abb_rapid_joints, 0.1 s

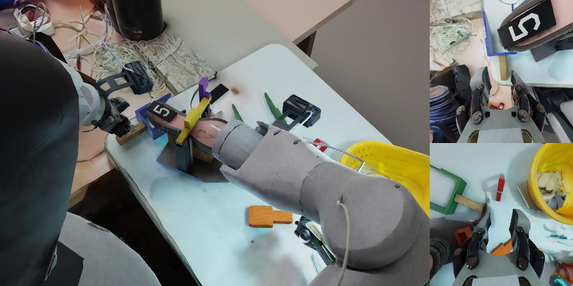R joints -161 79 134 -93 87 57 -18, 536 -115 125, 60 -21 -77, -18 -98 13, 40. L joints -33 -44 65 -120 -21 28 -14, 432 253 124, 50 -7 -86, -41 -90 -17, 44. Camera 16 -229 986, 46 28 -84, 52 -85 0
T_ROB_R: MoveAbsJ [-160.6,78.6,133.6,-92.7,86.8,57.2,-17.9], vmax, fine, tool0;
T_ROB_R: g_MoveTo 39.6;
T_ROB_L: MoveAbsJ [-32.7,-43.7,65.0,-119.8,-21.3,27.8,-13.8], vmax, fine, tool0;
T_ROB_L: g_MoveTo 44.0;

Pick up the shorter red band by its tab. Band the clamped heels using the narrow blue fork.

T_ROB_R: MoveAbsJ [-164.1,79.9,133.3,-86.3,96.4,52.3,-27.0], vmax, fine, tool0;
T_ROB_R: g_MoveTo 39.1;
T_ROB_L: MoveAbsJ [-29.2,-42.4,64.1,-120.8,-22.8,31.8,-10.0], vmax, fine, tool0;
T_ROB_L: g_MoveTo 44.3;
